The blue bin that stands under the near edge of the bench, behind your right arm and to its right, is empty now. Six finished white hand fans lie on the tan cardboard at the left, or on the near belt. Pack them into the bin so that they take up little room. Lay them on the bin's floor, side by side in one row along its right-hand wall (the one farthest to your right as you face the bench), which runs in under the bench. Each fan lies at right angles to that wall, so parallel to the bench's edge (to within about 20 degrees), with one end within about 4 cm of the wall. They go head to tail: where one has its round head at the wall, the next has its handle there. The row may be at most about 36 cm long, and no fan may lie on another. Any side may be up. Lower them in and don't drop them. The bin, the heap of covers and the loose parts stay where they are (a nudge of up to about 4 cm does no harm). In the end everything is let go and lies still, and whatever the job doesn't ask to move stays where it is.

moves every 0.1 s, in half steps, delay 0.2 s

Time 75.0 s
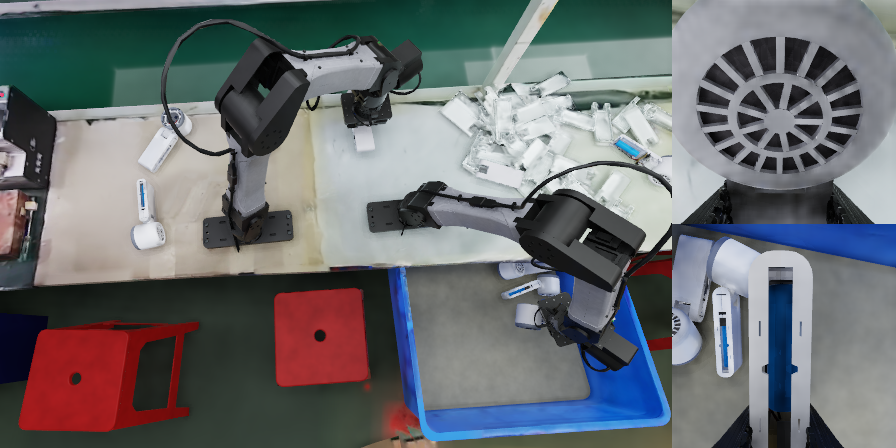C574 R633741267535593514532503405020 L518705375493598517598504517041

R568560489502508484490 L512512519514494498490
R563558493502506484490 L510512517512494499490
R557550494502506486490 L508510517512494499490
R551536494504506486490 L508504517512496499490
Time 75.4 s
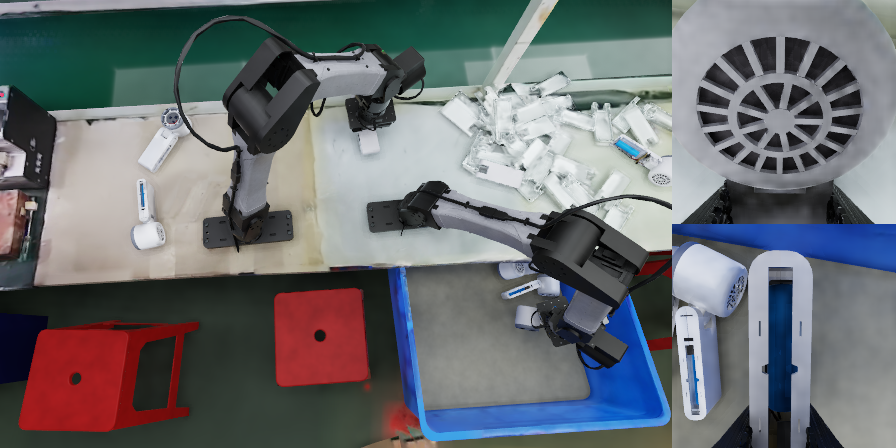C574 R638754266537592513530502405020 L520708376495598519598502518041

R545526495504504486490 L506500517512496499490
R539518494501504488490 L506498515510496499490
R534514498503504488490 L506498515510496499490
R532512500503504488490 L504498515510496499490
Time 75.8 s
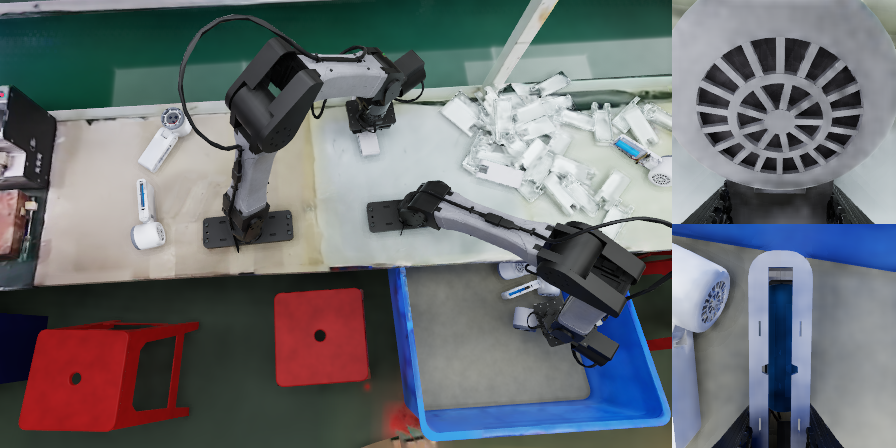C574 R640762266538592513530501404020 L520709376494598520598502518041

R532510500503502490490 L506498515510496499490
R530506499503502490490 L504498515508496499490
R530506499503502490490 L503496510506496501490
R528506499503502490490 L501496506
